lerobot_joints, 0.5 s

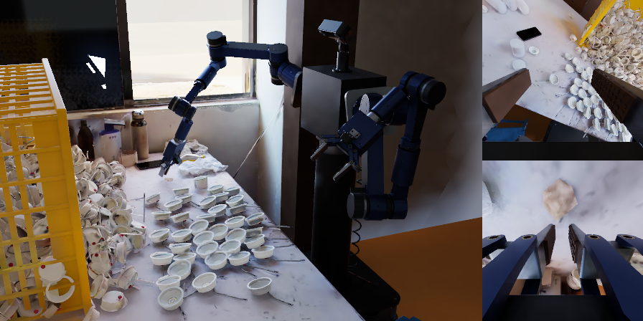R joints -14 40 -84 64 69 -77, 549 -451 32, 33 -34 -88, 72 69 0, 18. L joints -98 -81 -148 111 -132 156, 310 528 369, 76 0 -65, 34 -85 40, 75. Camera 933 1618 845, -32 -88 -34, -94 34 0
{"right_j1.pos": -14.1, "right_j2.pos": 39.7, "right_j3.pos": -83.7, "right_j4.pos": 64.2, "right_j5.pos": 69.2, "right_j6.pos": -76.9, "right_grip.pos": 24, "left_j1.pos": -97.7, "left_j2.pos": -81.0, "left_j3.pos": -148.2, "left_j4.pos": 111.3, "left_j5.pos": -131.5, "left_j6.pos": 156.4, "left_grip.pos": 99}

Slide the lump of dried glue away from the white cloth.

{"right_j1.pos": -14.3, "right_j2.pos": 40.3, "right_j3.pos": -82.6, "right_j4.pos": 64.3, "right_j5.pos": 69.2, "right_j6.pos": -76.6, "right_grip.pos": 23, "left_j1.pos": -97.7, "left_j2.pos": -81.0, "left_j3.pos": -148.2, "left_j4.pos": 111.3, "left_j5.pos": -131.5, "left_j6.pos": 156.4, "left_grip.pos": 99}
